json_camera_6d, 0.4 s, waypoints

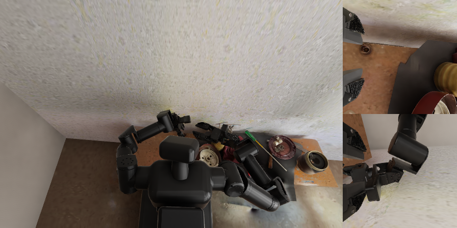R 157 96 1199, -88 -29 37, 44 -77 47, 41. L 93 143 1436, 43 48 77, -2 85 -52, 44. Camera 1387, 0 -51 -86
{"right": {"position": [0.157, 0.096, 1.199], "rotation": [-0.153, -0.576, -0.803, 0.444, -0.766, 0.465], "gripper": 0.041}, "left": {"position": [0.093, 0.143, 1.436], "rotation": [0.903, -0.205, -0.376, -0.023, 0.854, -0.521], "gripper": 0.044}}

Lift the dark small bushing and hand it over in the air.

{"right": {"position": [0.157, 0.096, 1.199], "rotation": [-0.153, -0.576, -0.803, 0.443, -0.766, 0.465], "gripper": 0.041}, "left": {"position": [0.096, 0.130, 1.449], "rotation": [0.925, -0.176, -0.335, -0.024, 0.857, -0.515], "gripper": 0.045}}
